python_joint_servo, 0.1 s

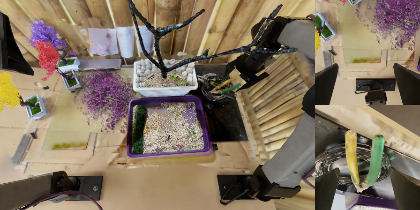R joints -6 123 101 -65 2 54, 403 -328 53, 4 -3 -100, -86 -50 -1, 79. L joints 11 85 111 -88 5 10, 274 352 304, 47 0 -88, -1 -100 -1, 87. Camera 66 6 547, 42 0 -91, -1 -100 -1
right.servo_j([-0.105, 2.149, 1.757, -1.139, 0.027, 0.938])
right.gripper.move(0.079)
left.servo_j([0.185, 1.489, 1.934, -1.530, 0.081, 0.168])
left.gripper.move(0.087)

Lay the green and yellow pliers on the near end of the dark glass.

right.servo_j([-0.103, 2.168, 1.755, -1.133, 0.024, 0.944])
right.gripper.move(0.080)
